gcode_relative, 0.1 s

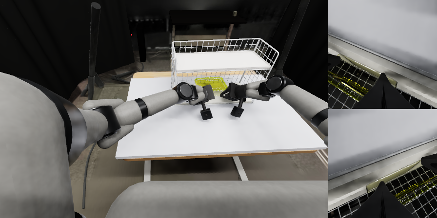R 612 -227 34, 59 45 -67, -17 88 44, 0. L 605 -136 27, 62 -38 -68, 6 89 -45, 0. Base. Camera 64 58 500, 70 0 -72, 0 -100 0

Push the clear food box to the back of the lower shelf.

T1 G91 G1 X0.2 Y0.3 Z0.6
T2 G91 G1 X-0.1 Y-0.6 Z0.2
